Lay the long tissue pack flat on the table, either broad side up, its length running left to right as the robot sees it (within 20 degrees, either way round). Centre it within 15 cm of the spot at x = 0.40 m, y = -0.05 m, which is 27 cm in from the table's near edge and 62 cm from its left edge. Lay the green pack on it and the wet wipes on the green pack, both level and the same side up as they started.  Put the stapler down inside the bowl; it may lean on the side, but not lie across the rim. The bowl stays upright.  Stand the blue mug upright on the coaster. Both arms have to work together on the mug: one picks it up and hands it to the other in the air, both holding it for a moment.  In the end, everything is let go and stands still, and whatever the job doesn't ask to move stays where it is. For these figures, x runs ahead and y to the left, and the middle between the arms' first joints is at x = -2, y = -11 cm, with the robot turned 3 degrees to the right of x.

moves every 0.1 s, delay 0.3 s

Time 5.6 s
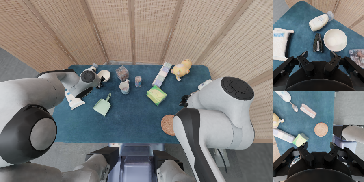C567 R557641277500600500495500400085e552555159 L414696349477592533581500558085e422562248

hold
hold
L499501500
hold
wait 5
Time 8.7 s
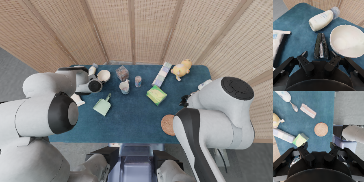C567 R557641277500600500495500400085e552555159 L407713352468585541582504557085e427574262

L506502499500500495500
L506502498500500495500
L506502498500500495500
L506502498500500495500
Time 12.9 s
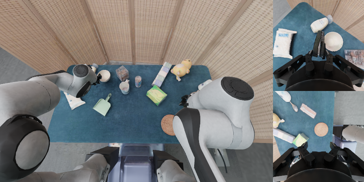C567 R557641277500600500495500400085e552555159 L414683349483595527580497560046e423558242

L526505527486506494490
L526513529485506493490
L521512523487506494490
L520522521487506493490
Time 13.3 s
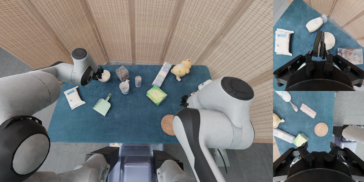C567 R557641277500600500495500400085e552555159 L421678357489598517580499560046e423560245

L517527515487505493490
L515526510488505493490
L513525506490505494490
L512520503491506495490
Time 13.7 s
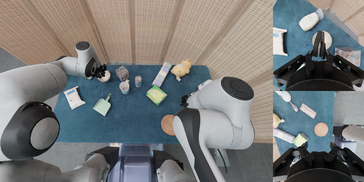C567 R557641277500600500495500400085e552555159 L424684363495600507580500559046e422566254

L511516500492506495490
L511511498493506496490
L510507498494505496490
L510502497495505497490
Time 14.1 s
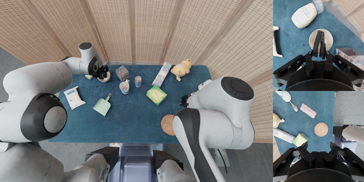C567 R557641277500600500495500400085e552555159 L425694365498600501580501559046e421573261

L510500497496505497490
L509500496496506497490
L509501496496506497490
L509503496496506497490
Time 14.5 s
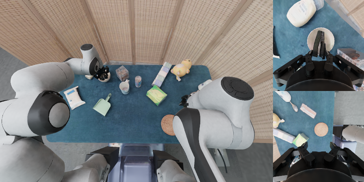C567 R557641277500600500495500400085e552555159 L425697366500600499580501559046e420575263

L510502496497505498490
L510500497497505498490
L510498497497505498490
L510498497497505498490
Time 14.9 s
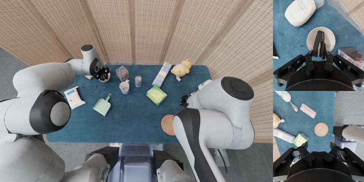C567 R557641277500600500495500400085e552555159 L425699365500600498581501559046e420577264

L510498497497505498490
L510498497497505498490
L510498497497505498490
L509498496497504498490
L506498497498503498490
L503497499
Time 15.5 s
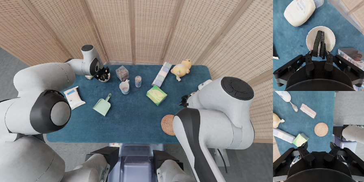C567 R557641277500600500495500400085e552555159 L426699365501600497582501558046e420577264

L501497499
L500497499
L500497498
L500497498
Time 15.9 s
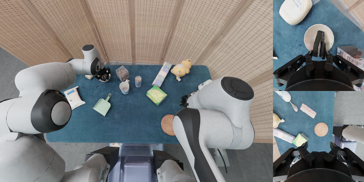C567 R557641277500600500495500400085e552555159 L428700365502600496583501556046e420577265

L500497498
L500497498
L500497498
L500497498
L500497499
L500497499
L500497499
L500498499
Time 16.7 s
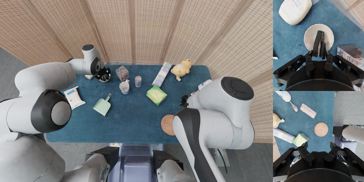C567 R557641277500600500495500400085e552555159 L428700365502600496583501556046e420577265

L500498499
L500498499
L500498499
L500498499
L500498499500500501526
L500498499500500501526
L500498499500500501526
L499498499500500501518
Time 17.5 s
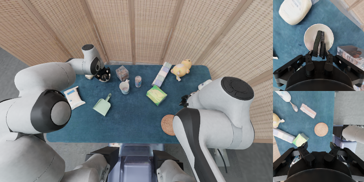C567 R557641277500600500495500400085e552555159 L428699365502600495583500555046e420577265

L499498499500500501510
L499499498
L499499498
L499500498
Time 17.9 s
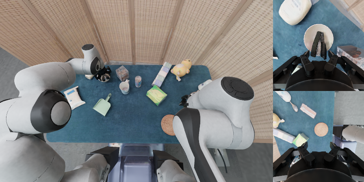C567 R557641277500600500495500400085e552555159 L428699365502600496583500555072e420577265

L499500498
L499500498
L499500497
L499500497
L499500498
L499500498
L499500498
L499500498
L499500498
L499500498
L499500498
L499500498
L499500498
L499500498
L499500498
L499500498
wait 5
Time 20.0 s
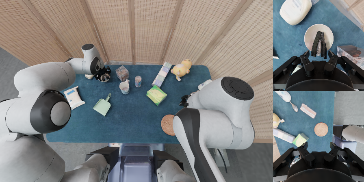C567 R557641277500600500495500400085e552555159 L428699365502600495583501555072e420577264

hold
hold
L500490501
L501478501
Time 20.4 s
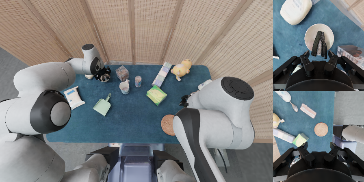C567 R557641277500600500495500400085e552555159 L428699364502600495583501555072e420576264

L504468498502504499500
L508461494504509499500
L517467487506516498495
L525476479508521498495
L530486476510524497493
L532493474511526496500
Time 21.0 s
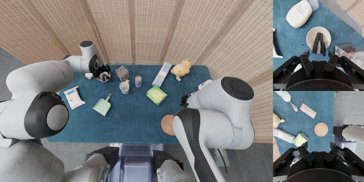C567 R557641277500600500495500400085e552555159 L428689365500600499586501550071e421572260

L530496473511526496493
L529497474511526496500
L528496475512526496495
L528495476512526496500
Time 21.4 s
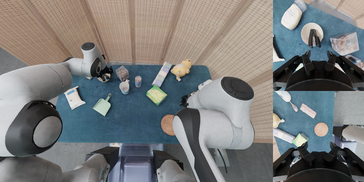C567 R557641277500600500495500400085e552555159 L438686358502600507596496528062e423565252

L528495476512526496495
L528495476512526496500
L528495476513526497493
L527495477513525497500
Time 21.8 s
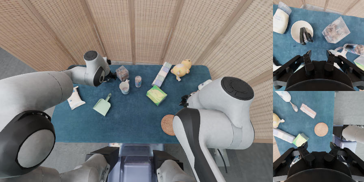C567 R557641277500600500495500400085e552555159 L447685351507599516600493502057e425560246

L527495477513525497495
L526495478513525497500
L525495479513525498495
L524495480513525498500
